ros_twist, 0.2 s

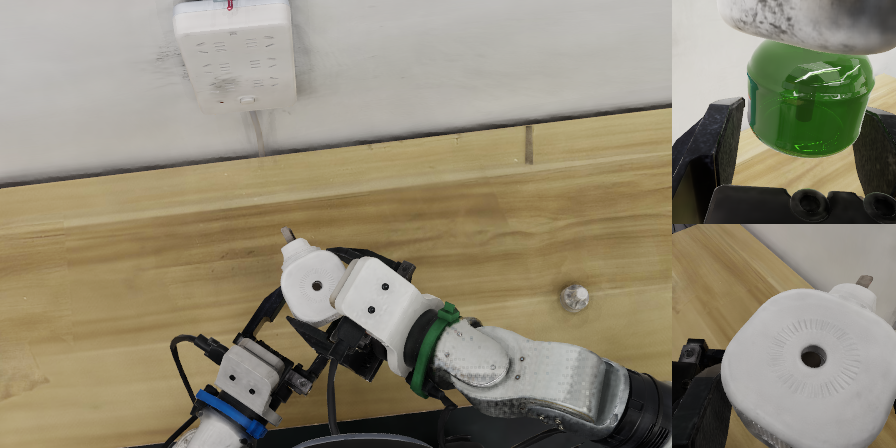R 239 19 223, 49 73 -47, 83 -56 -1, 61. L 240 20 168, 80 -60 -6, -60 -80 0, 44. Camera 105 13 1043, 23 -1 -97, -6 -100 0

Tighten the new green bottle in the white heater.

right_twist: {linear: {x: -0.001, y: 0.002, z: 0.001}, angular: {x: -0.03, y: -0.01, z: -0.61}}
right_gripper: {position: 0.020}
left_twist: {linear: {x: -0.001, y: -0.001, z: 0.000}, angular: {x: -0.01, y: 0.02, z: 0.64}}
left_gripper: {position: 0.039}
